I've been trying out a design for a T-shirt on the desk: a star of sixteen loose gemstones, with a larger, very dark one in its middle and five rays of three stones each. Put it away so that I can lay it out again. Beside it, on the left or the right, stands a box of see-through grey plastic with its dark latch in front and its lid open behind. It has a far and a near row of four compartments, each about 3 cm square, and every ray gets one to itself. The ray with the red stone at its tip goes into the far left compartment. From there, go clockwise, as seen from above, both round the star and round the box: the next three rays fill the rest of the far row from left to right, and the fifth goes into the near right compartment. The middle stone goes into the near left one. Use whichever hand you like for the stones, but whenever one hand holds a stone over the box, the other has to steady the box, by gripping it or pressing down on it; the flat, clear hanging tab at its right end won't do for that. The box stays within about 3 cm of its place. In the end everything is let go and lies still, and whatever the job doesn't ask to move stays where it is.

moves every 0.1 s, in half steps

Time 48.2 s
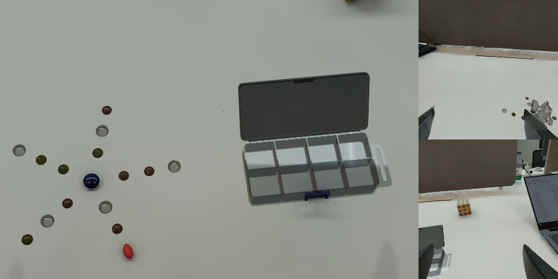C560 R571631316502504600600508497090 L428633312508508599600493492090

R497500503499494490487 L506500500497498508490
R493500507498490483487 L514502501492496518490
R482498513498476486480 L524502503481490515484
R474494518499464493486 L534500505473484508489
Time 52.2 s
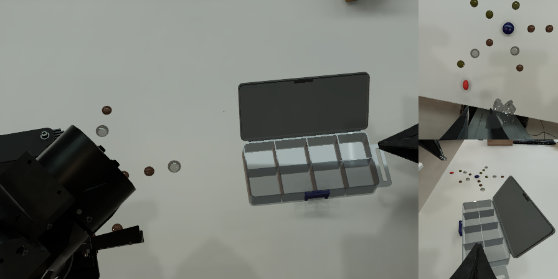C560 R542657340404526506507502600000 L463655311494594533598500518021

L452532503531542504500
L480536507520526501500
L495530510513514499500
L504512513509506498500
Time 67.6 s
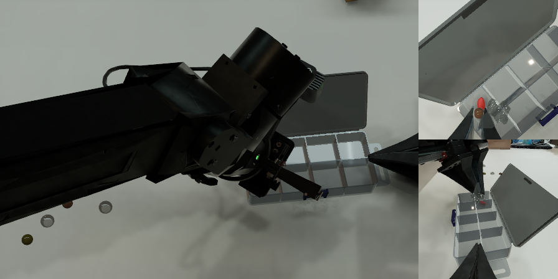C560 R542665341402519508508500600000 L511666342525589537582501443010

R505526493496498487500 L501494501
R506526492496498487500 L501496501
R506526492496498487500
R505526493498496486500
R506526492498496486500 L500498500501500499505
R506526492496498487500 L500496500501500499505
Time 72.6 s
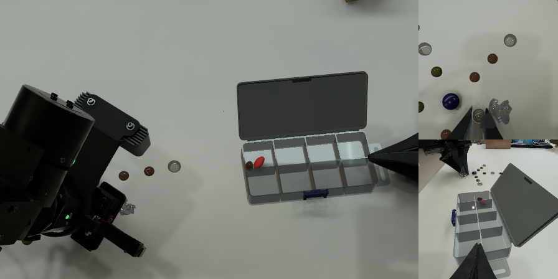C560 R542665341402520508508501600000 L471670330527588539581501442013

R505526493498498486500 L500482494
R505526493498498486500 L514454501
R506526492496498487500 L530428516
R506526492496498487500 L573422536507498496500
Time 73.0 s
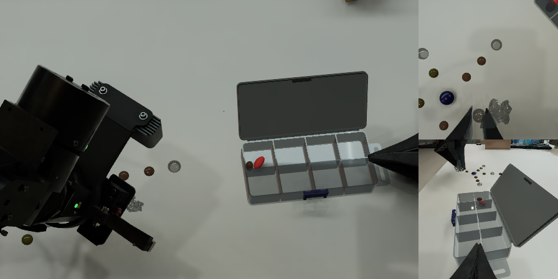C560 R542665341402519508508500600000 L476663330526590535580500440013

R506526492496496487500 L600434545506494497500
R505526493496496487500 L618464547504494499500
R503526492496498487500 L618482550504492499500
R505526493498498486500 L605500548504492499500
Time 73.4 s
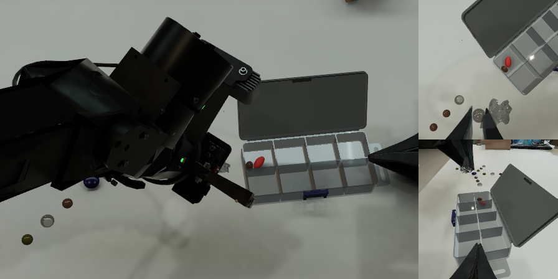C560 R542665341402519508508500600000 L495658336526590535580500441013

R506526492497498484500 L593506543503492497500
R506526492495498486500 L566514535506494497500
R506526492495496486500 L547520528506494497500
R505526493495496486500 L529516523507496496500
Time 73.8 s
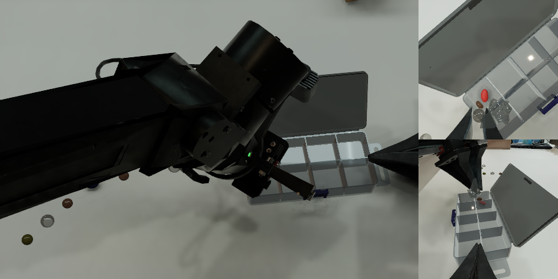C560 R542665341402520508508501600000 L509664341524590535582501442013

R506526492496498487500 L519508521509496495500
R506526492498498486500 L511504515504498496505
R505526490498498486500 L504496510
R505526493496498487500 L500494508
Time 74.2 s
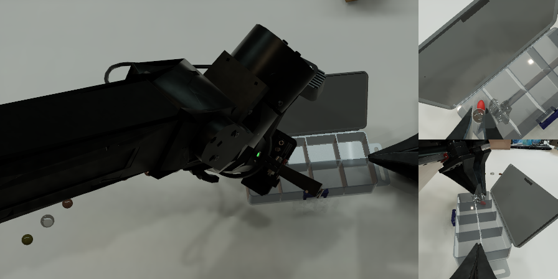C560 R542665341402519508508499600000 L511666342525590537582501443013

R505526493495498486500 L500494508
R505526493495498486500 L500494508
R506526492495496486500 L501494507
R506526492495496486500 L501494507
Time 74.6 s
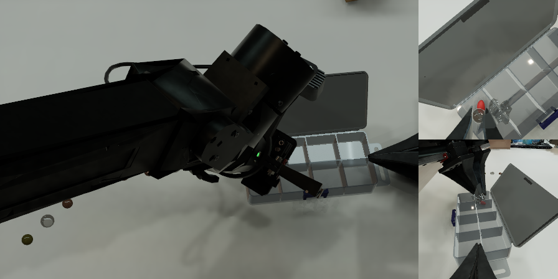C560 R542665341402520508508501600000 L511666342525590537582501443013

R505526490496498487500 L501494507
R503526492496498487500 L501494507
R505526493496498487500 L503494506
R506526492495498486500 L501496504
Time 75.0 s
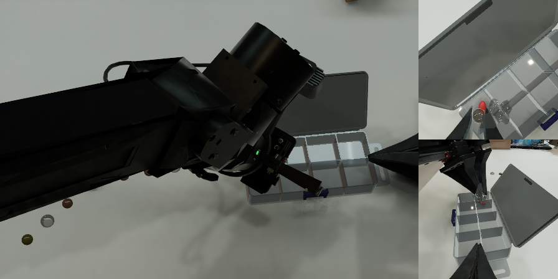C560 R542665341402519508508500600000 L511666343525589537582501443013

R505526493496496487500 L503496503
R505526493496496487500 L501496501
R505526490496498487500
R505526490496498487500
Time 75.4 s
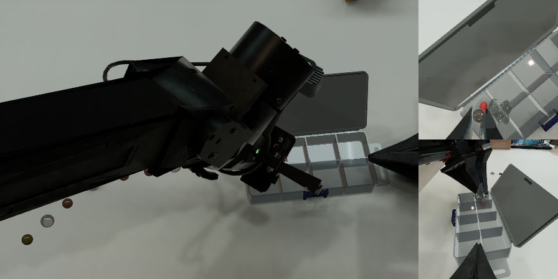C560 R542665341402519508508500600000 L511666343525589538583501444013

R505526493496498487500
R505526493495498486500
R505526493495498486500
R506526492495496486500 L500498500500500500514
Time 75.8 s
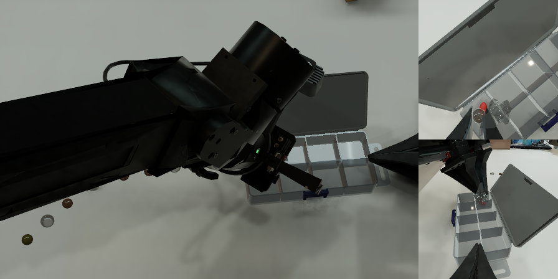C560 R542665341402519508508500600000 L511666343525589538583501444015

R506526492496496487500 L500498500500500500505
R505526490496498487500 L496486498
R505526493498498486500 L492474497
R505526493498498486500 L458458484500498500500
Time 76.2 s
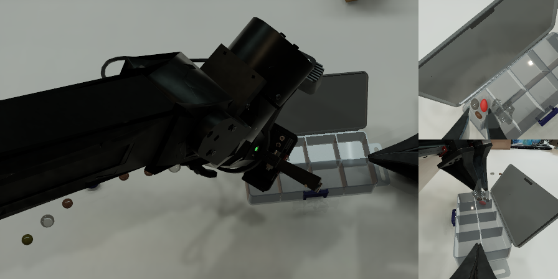C560 R542665341402519508508500600000 L510663342525589538583501444018

R505526493495498486500 L429450472500496500500
R506526492495498486500 L385464456500494500500
R506526492495496486500 L359482442500492500500
R505526493496496487500 L348496438500492500500
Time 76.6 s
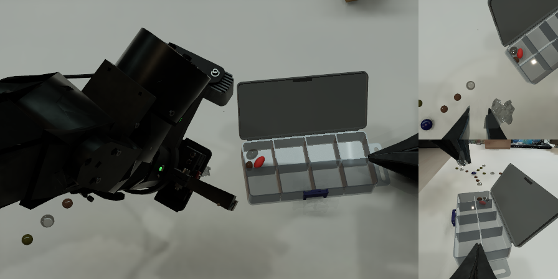C560 R542665341402520508508501600000 L486656333522589539586501449018

R505526493496498487500 L352496440500494497500
R506526492496498487500 L367504445500496497500
R506526492498498486500 L378510448499498499500
R503526492498498486500 L406520458500498500500
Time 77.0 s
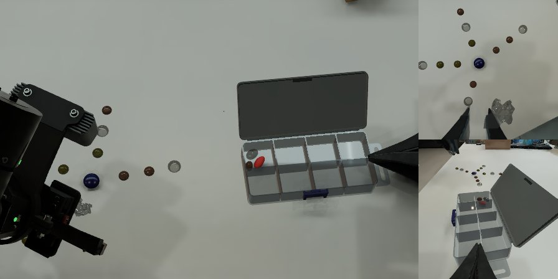C560 R542665341402519508508500600000 L460656323521589541589501454018

R505526493496498487500 L427528466
R505526493495496486500 L459536478
R506526492495496486500 L479536489
R506526492496498487500 L497522497
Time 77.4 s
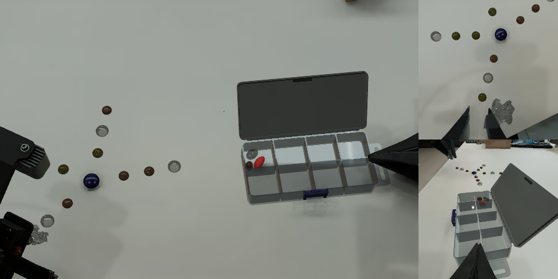C560 R542665341402520508508501600000 L451662319520589542589501454018

R505526493496498487500 L503510500
R505526493496498487500 L504504499
R506526492496498487500 L503506497
R506526492496498487500 L502506496
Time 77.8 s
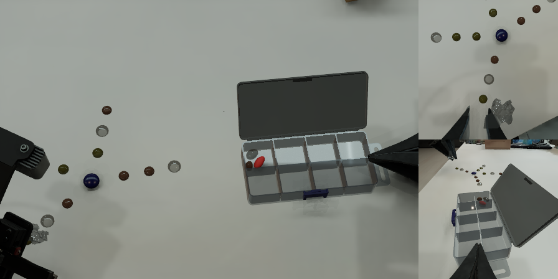C560 R542665341402519508508500600000 L451662319521588542589501454018

R506526492496498487500 L503506497
R505526493496496487500 L503504497
R505526493496496487500
R505526490498498486500
